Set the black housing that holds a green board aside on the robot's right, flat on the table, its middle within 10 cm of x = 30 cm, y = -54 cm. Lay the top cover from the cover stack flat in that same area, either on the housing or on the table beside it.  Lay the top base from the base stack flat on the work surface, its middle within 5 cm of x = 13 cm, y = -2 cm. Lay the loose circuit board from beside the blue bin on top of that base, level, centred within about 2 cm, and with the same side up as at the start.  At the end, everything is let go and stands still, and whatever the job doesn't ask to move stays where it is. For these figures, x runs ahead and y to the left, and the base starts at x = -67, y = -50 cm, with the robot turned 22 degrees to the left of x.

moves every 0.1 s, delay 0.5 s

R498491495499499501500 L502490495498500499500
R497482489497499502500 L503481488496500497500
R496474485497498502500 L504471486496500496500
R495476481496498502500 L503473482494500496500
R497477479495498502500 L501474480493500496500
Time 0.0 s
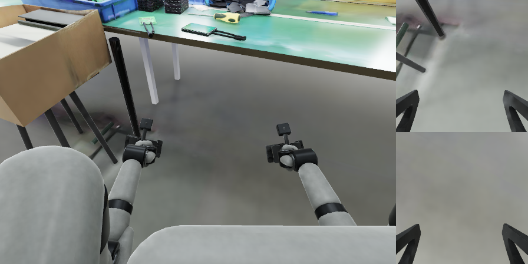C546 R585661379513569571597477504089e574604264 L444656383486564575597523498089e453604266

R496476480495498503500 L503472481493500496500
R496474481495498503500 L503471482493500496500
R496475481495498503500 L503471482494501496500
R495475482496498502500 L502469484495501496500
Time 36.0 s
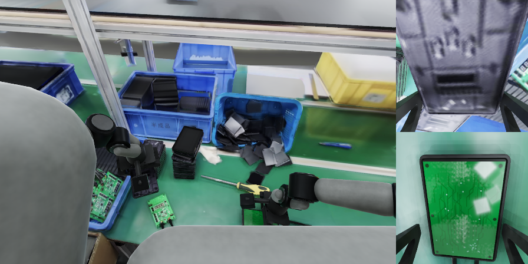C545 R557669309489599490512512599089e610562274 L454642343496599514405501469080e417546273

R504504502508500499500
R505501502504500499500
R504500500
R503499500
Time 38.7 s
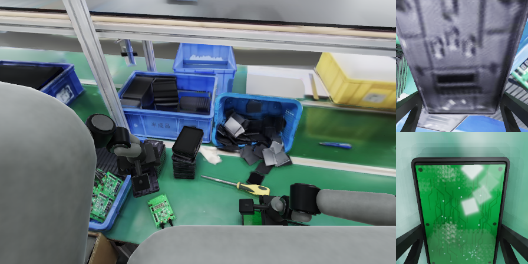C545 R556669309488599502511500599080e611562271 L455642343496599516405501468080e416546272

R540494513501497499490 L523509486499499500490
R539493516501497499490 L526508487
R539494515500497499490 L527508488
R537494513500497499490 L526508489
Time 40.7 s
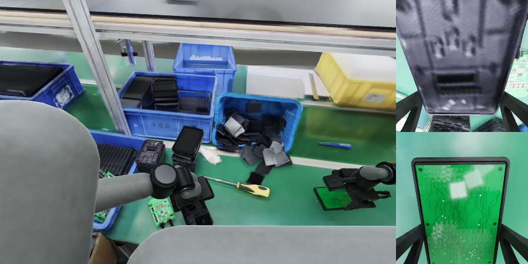C545 R622655326489599500491499600080e620542265 L497655322496599515407502462080e426568274

R500517499 L503512497
R496517502 L503510498
R497516502 L501510498
R496514501 L501508497
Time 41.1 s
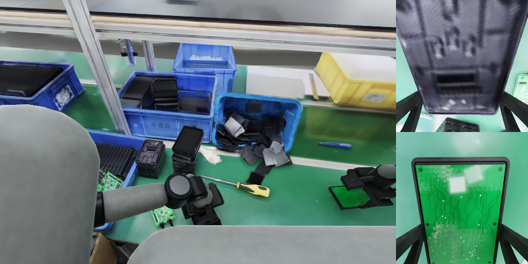C545 R636657327489599500487498599080e619547267 L503661320495599515408501461080e431575274

R497511501 L502506498
R497507501 L502504498
R497506502 L501505499
R498507502 L501507499
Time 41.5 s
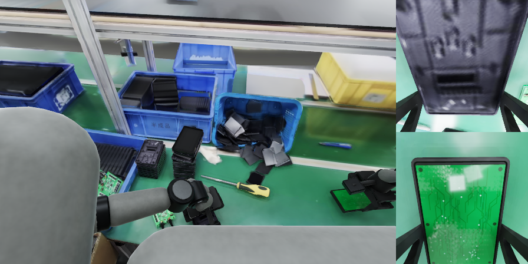C545 R639664327489599500486499599080e617554270 L503666319495599515408501461080e432577274

R497508501 L501508498
R495509500 L502507497
R496506501 L502505498
R497503502 L501503499
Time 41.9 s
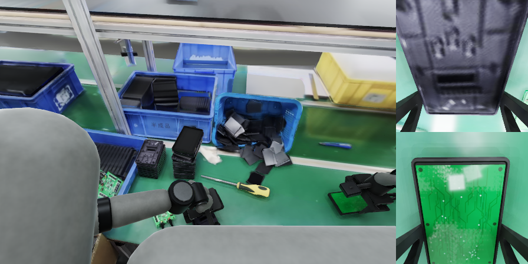C545 R639667327489599499486499599080e615558271 L504668319495599515408501461080e433578274

R498501502 L501502499
R498501502 L501502499
R498501502 L501502499
R497501501 L501502499
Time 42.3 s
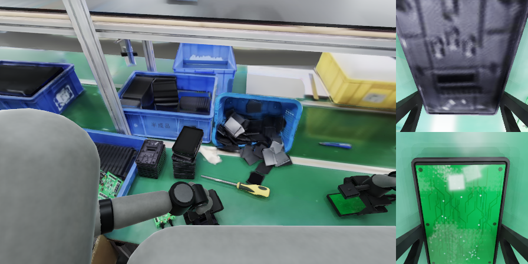C545 R639669327489599499486500599080e614560272 L504670319495599515408501461080e434579274

R498500500
hold
hold
hold
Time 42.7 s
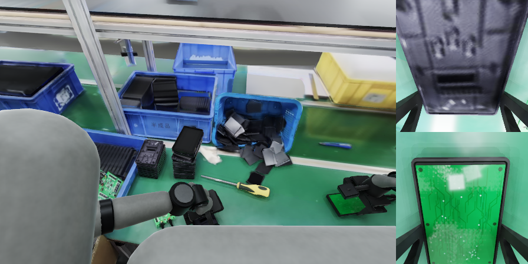C545 R639670327489599499486499599080e614561272 L504670319495599515408501461080e434579274

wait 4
R500499501500499500514 L500499500500500500514
R500500501500499500511 L500499500500500500511
R500500500499500500510 L500499500500500500510
hold
hold
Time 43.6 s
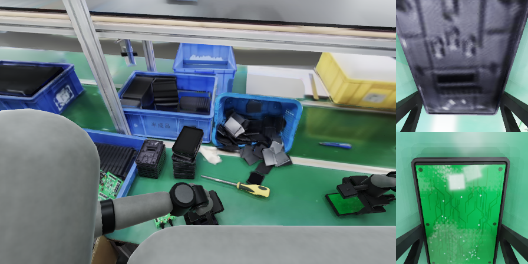C545 R638670327489599499486499599080e614561272 L504670319495599514408501461080e434579274

hold
hold
R500490500 L500497500
R499481500 L500494500
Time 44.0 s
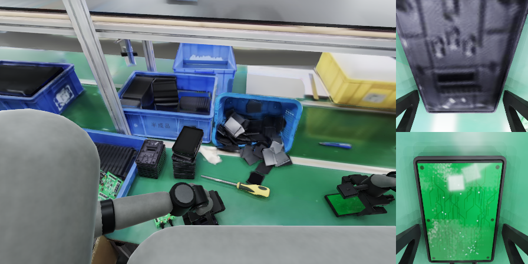C545 R638670328489599499485499599089e614561272 L504670319495599514408501461089e434579274

R502470501 L499492500
R508462502 L501490500
R498464504501498497500 L498491499
R487470505500495496500 L498490499
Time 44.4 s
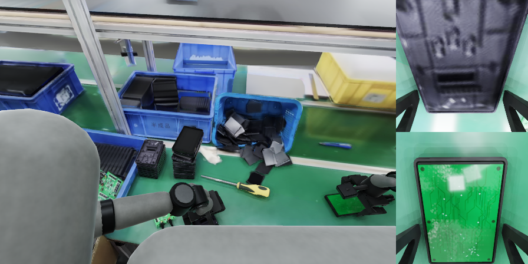C545 R637670327488599499485500599089e614559272 L504670319495599514408501461089e434579274

R477476507500494496500 L498489500
R474478509500495496500 L499489499
R475479508500495496500 L498489499
R477479507500494496500 L499488498
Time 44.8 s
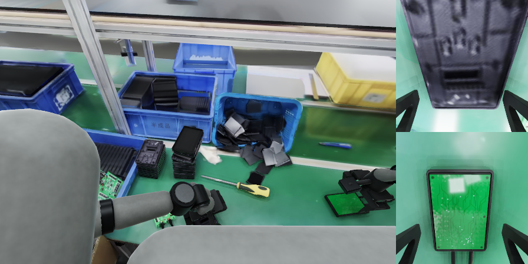C545 R635660328488599498484500599089e617552269 L505668319496599515408502462089e434579274

R476480507500494496500 L498488499
R475481507500494495500 L497487499
R474481508500494496500 L494489499
R474481508500494496500 L492489499
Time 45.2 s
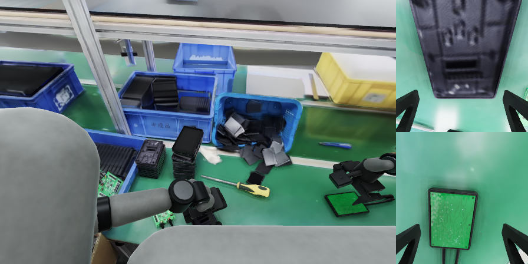C545 R624652330492600497475501597089e619543267 L505665319496599515407502462089e432577274

R474481508500494496500 L490492499499498500500
R472481507500494496500 L489493500
R470482509500494496500 L488494501
R469483509500493497500 L488493503
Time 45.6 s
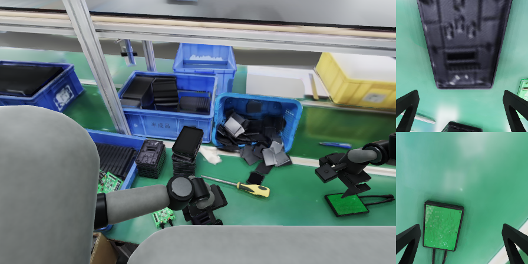C545 R611646332496600495467503594089e619538267 L505661319497599515407502462089e431575274

R468483509501493497500 L489494504500498500500
R469483509501493496500 L489495503
R468484509501493496500 L489495503
R467484510501493497500 L489495503500499500500
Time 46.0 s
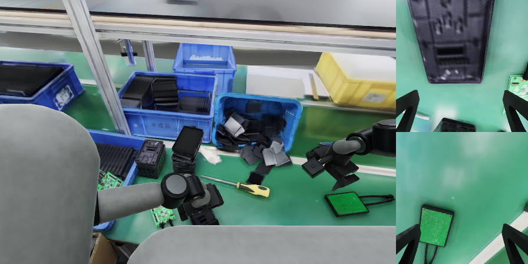C545 R601639335502600494459506591089e618535268 L501659318496599513408501461089e428572274

R467485510501493497500 L489495503
R467485510501493497500 L490495502500499499500
R466486510501493497500e493510513 L489495503
R466487510501493497500e492510514 L488495503500499500500
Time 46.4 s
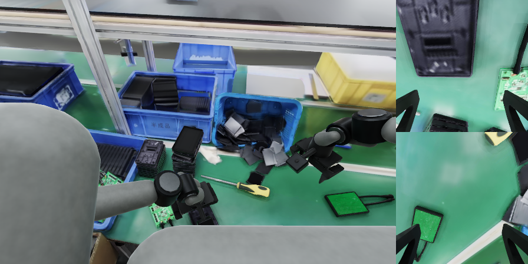C545 R588633338507600495450508586089e617534271 L497658319496599513409501459089e426570273

R466488511501493497500 L489495503
R466489509501493497500 L490495502500499500500
R465488512501493497500 L489495503500498499500
R466488512501493497500 L489495503
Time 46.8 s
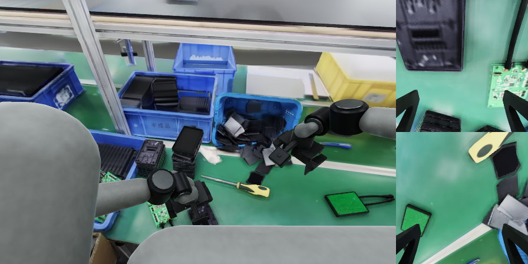C545 R574627341513599496441511580089e614536276 L492658320496599513409502458089e424567272

R465490512502492497500 L488495503
R466490512502493497500e479496522 L490495502499499500500
R466491512501493497500e476493523 L490495503
R466488515502493497500 L489495503
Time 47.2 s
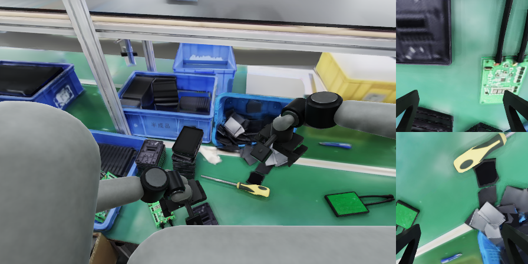C545 R562624345517599498435513575089e610540282 L489657320496599512410501457089e422564271

R465489514502492497500 L488496503
R465491513502492497500 L488496503500498500500
R465493512502492497500e470490520 L488496503
R464493513502491497500e467486520 L487496503
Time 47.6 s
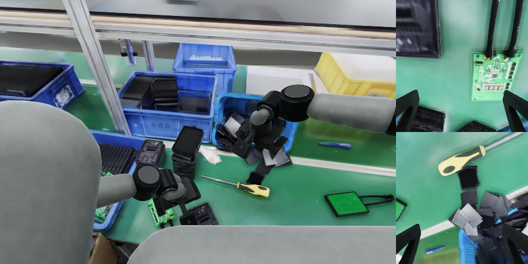C545 R549621348522598501428515567089e603542290 L484657321496599511410501455089e421562270

R463491515503491498500 L487496503
R462493515502491498500 L487496503500499500500
R464495514502492498500e465492514 L487496503
R464494513502492498500e463488513 L487497502499498500500
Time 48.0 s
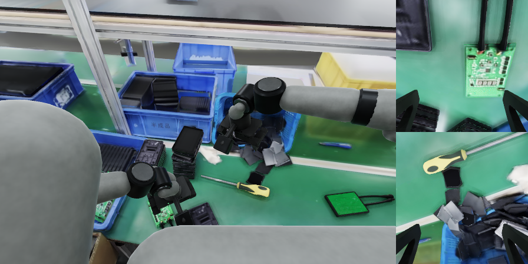C545 R535618354527596505422518560089e591542298 L480656322496599511411502454089e419559270

R463492514503491498500 L486498503
R462494513502491498500 L485499502
R463495512502491498500 L486500501500498501500
R464495513502491498500e460491505 L487501501
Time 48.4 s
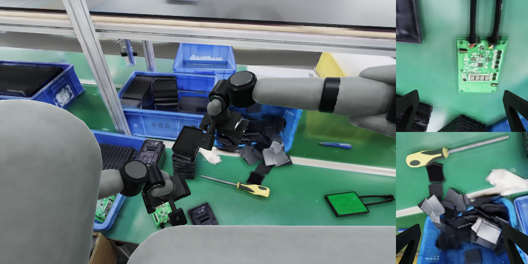C545 R522617360530595510417520551089e579539304 L476655322497599511411502454089e418557269

R464496512502491497500e457489503 L490504500
R465494512503492498500 L493507498
R472494506502494500500 L496505497
R479499504502495502500 L498505496
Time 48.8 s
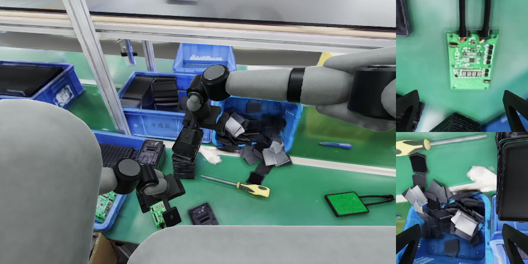C545 R510615365531594516412522543089e566537308 L472655323497599510412502453089e417555268

R483504504503495502500e485496498 L500505497
R485505504503496502500e485496498 L500505496
R484503501502496502500 L499504496
R488499501501498502500 L500503498
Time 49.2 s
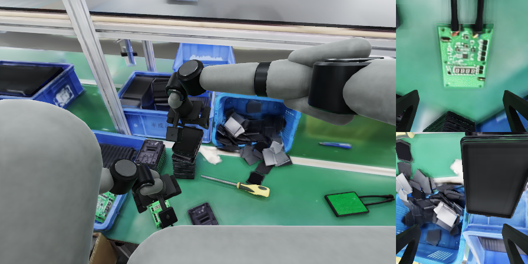C545 R496614369533592522409524533089e551536309 L469657323496599511413502452089e417555268

R495502499501499503500 L500503498
R499505498501499503500 L500503498
R501506498502500504500 L500503498
R505508499502502504500 L500503498
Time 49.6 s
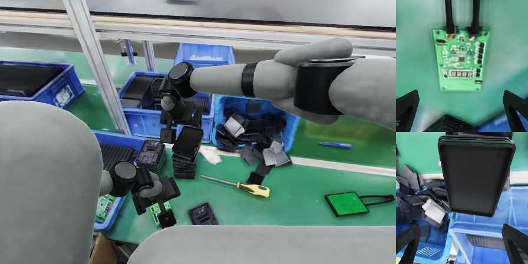C545 R492616371530592526407522530089e547536309 L469658322496599511412501452089e417555268

R505509498501501504500 L500503497
R504507499501501503500 L499502497
R503504500 L499502498
R503502501 L499502498
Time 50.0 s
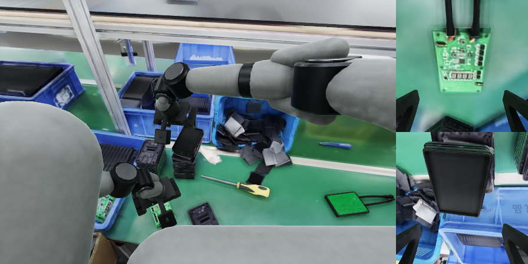C545 R488615370525593528405517527089e546536309 L469659322496599511412501452089e417556268

R502501501 L499502498
R502501501 L500501498
R502501501 L500501498
hold
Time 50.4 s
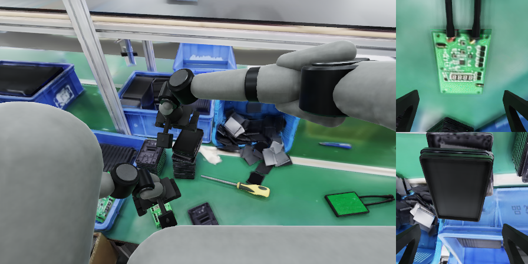C545 R489618369522593530405513528089e549537309 L469659322496599511412501452089e417556267

hold
hold
hold
R501505501 L502507497
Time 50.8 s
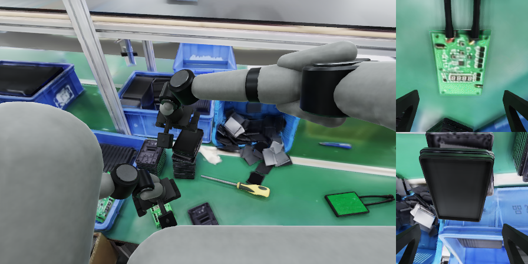C545 R489618369521593530405513529089e550537309 L469660322496599511413501452089e417556267

R503510501499500499500 L504514495
R504516501498500498500 L506519492
R501517500499499498500 L507519492
R496514498 L505515496
R495511497 L503511498
R497509499 L501507500
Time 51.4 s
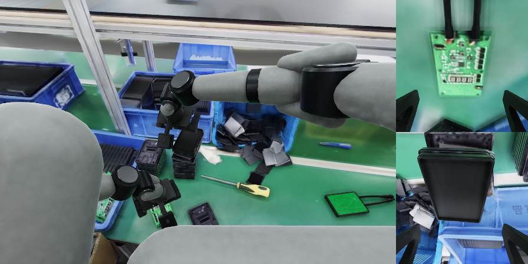C545 R490620370522593530405513529089e550538309 L469661321495599511413501451089e417558267

R497510498 L500505501
R500508497 L500504502
R502505495 L501503502
R504502496 L501501502
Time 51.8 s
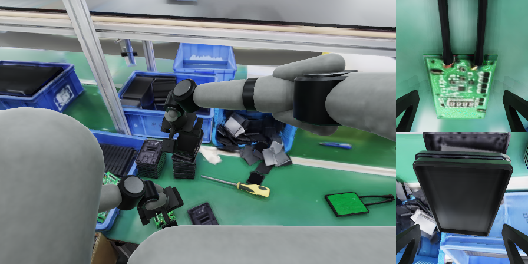C545 R492626371524593529406515530089e548541309 L471669319495599510413501451089e419563267

R507501497 L501500502
R507499500 L500499503
R503501500500500503500 L500500502
R500502500501500506500 L500500503
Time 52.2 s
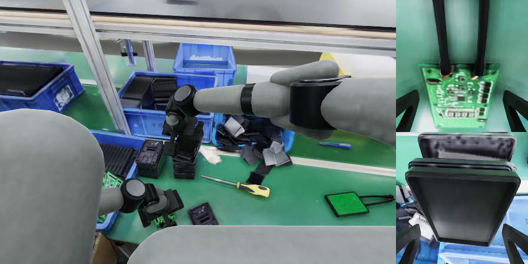C545 R492630370524593529406515530089e547543308 L471672318495599510413501451089e420565267

R499503501502500508500 L500501503
R498503502503500508500 L500501503
R499501502501501504500 L500501503
L500501502
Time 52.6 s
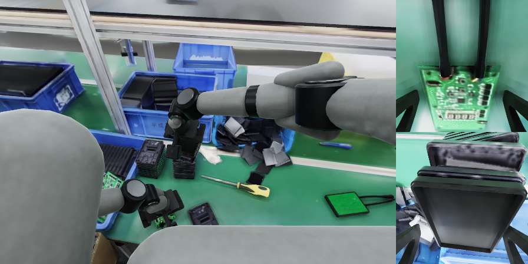C545 R494631369523593529405514528089e550543308 L471672318495599510413501451089e420565268

L499501503
L500501502
L499501503
L500501502
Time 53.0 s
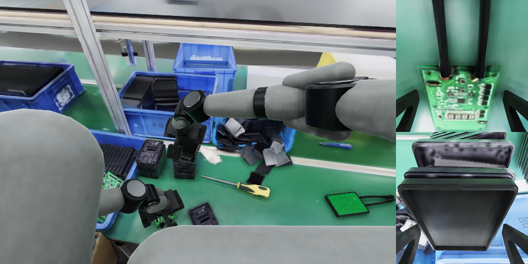C545 R493632370513594532404504528089e554544308 L471672318495599510413501451089e420565268

L500501502
L500501502
L500501502
L500501502
L500501503
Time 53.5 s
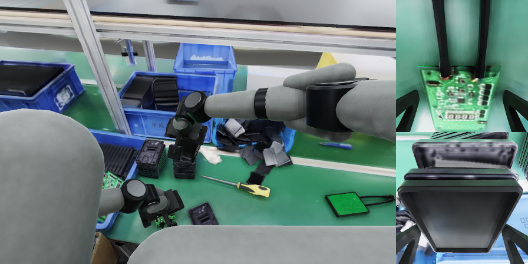C545 R494632370513594532404504529089e554544308 L471672318495599510413501451089e420565268

L500501502
L499501502
L499501502
L500501502
R500500500500500500460 L499501502500499500460
R500499500500500500460 L500501502500500500460
R500499500500500500460 L498500500500500500460
R500500500500500500460 L499498502500500500460
R500500500500500500460 L498498501500500500460
L498498501500500500460
L499498501
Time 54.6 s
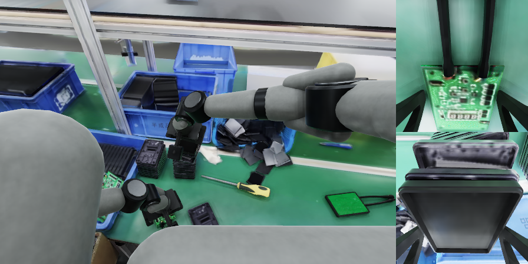C545 R494632370513594532404504529080e554544308 L472672319496599510413501451073e420565268

L500498501
L500498502
L499498502
L499499501
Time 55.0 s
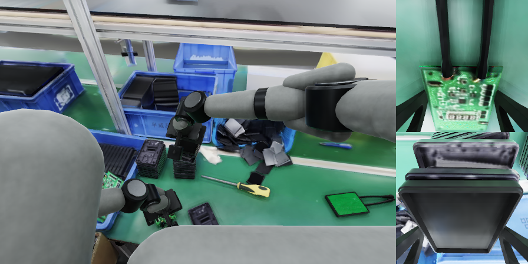C545 R494632370514594532404504529080e554544308 L472672319496599510413501451070e420565268

hold
R500488499 L500496500
R500476499 L500493501
R509471498501502501490 L499490501
R522471501502505500490 L501487500
R535485498502509499490 L501485501
R540495496502510499490 L500484501
R541501491500510499490 L501485500
R541501491500510500490 L503485500
R540498493501510500490 L505486499
